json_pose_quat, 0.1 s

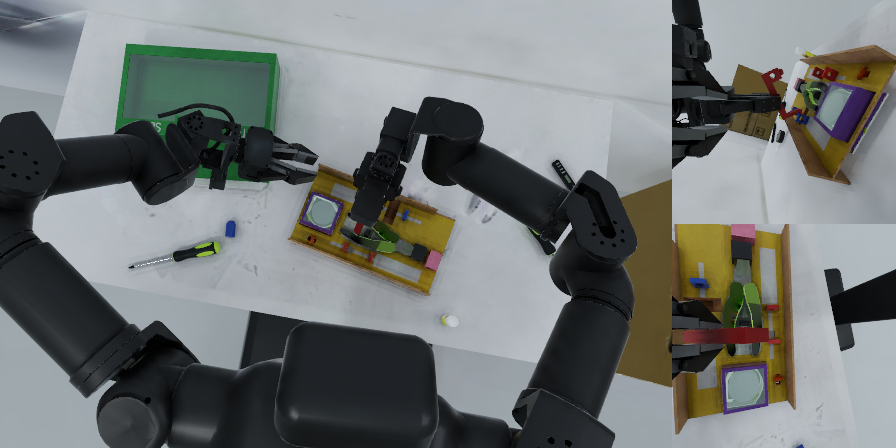R 346 2 127, -36 9 -93, 22 98 1, 14. L 379 123 203, 1 -94 -33, 94 12 -31, 28. Camera 153 29 1191, 13 3 -99, 17 -98 0
{"right": {"position": [0.346, 0.002, 0.127], "rotation": [0.185, -0.109, -0.976, -0.027], "gripper": 0.014}, "left": {"position": [0.379, 0.123, 0.203], "rotation": [0.338, 0.469, 0.666, -0.471], "gripper": 0.028}}

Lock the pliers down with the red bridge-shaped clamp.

{"right": {"position": [0.343, 0.002, 0.118], "rotation": [0.189, -0.102, -0.976, -0.024], "gripper": 0.000}, "left": {"gripper": 0.029}}
